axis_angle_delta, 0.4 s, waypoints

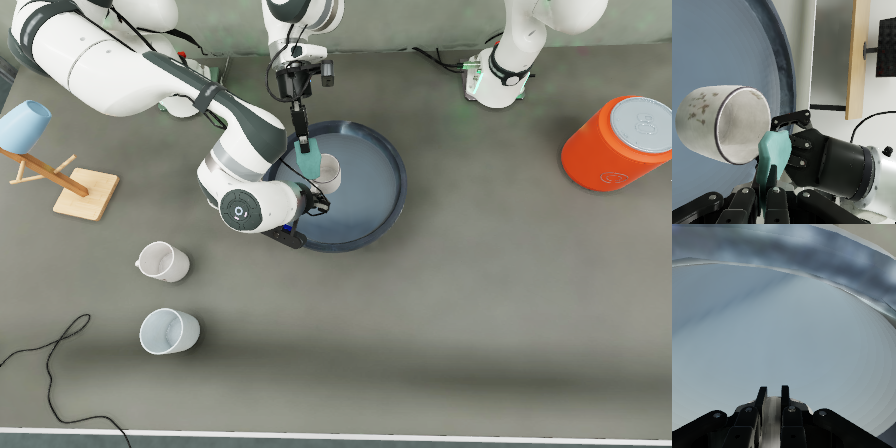R 437 -53 152, -46 24 -86, -44 -90 -1, 15. L 359 -68 253, 84 13 -53, 52 7 85, 7. Camera 799 40 936, -34 -5 -94, 0 100 -5

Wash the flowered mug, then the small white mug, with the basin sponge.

right position: -0.1 0.0 0.1; rotation: -0.78 0.09 -0.62 0.8; gripper: 0.0
left position: 0.0 -0.2 -0.1; rotation: -0.12 -0.23 -0.97 0.2; gripper: 0.0
